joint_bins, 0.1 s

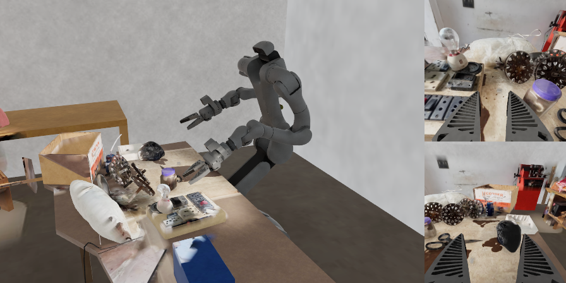R joints -143 4 9 -165 4 -25 8, 212 -253 210, 92 2 -39, 2 -100 0, 119. L joints 103 -2 0 -145 -11 51 12, 350 235 106, 86 6 -51, 12 -99 10, 59. Base. Camera 823 1754 868, -34 -88 -34, -93 36 0

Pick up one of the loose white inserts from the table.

128 128 128 128 128 128 128 252 119 129 132 138 131 129 131 94 128 128 128
